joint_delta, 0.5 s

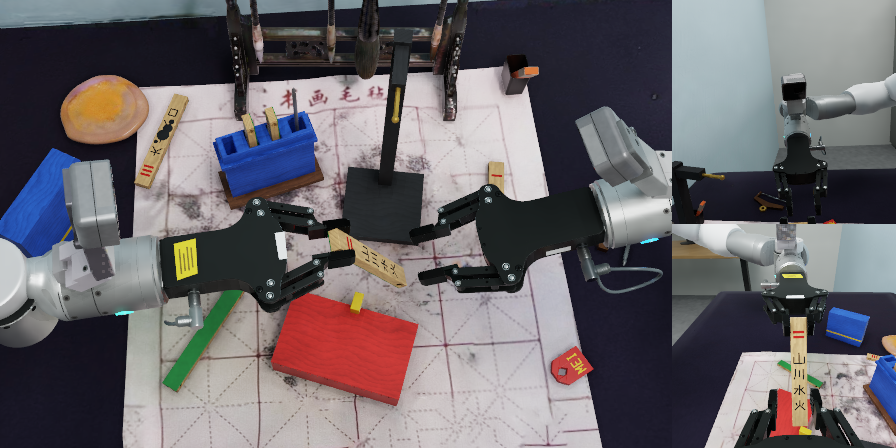R joints 43 47 -51 -86 46 4 66, 401 -44 213, -9 96 -26, 100 9 0, 30. L joints -37 54 54 -98 -59 -5 -49, 401 36 248, 11 -99 -3, -99 -11 0, 18. Camera 164 52 808, 41 -3 -91, -6 -100 0

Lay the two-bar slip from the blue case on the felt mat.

R526513459500524485487499 L507497501494499492505482
